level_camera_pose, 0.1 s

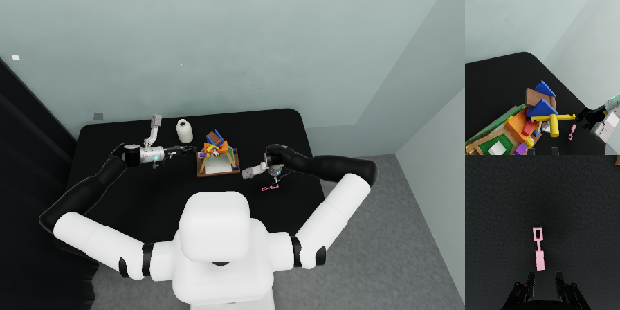R 190 1167 532, 10 99 7, -14 -6 99, 29. L -176 995 607, 83 41 38, 56 -57 -60, 24. Camera 1238, 0 87 50, 100 0 0
R547792383510599507486494599029 L456749402583541538556443440024

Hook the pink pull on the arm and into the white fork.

R549793383518598506480498598028 L456749402583541538556443440025
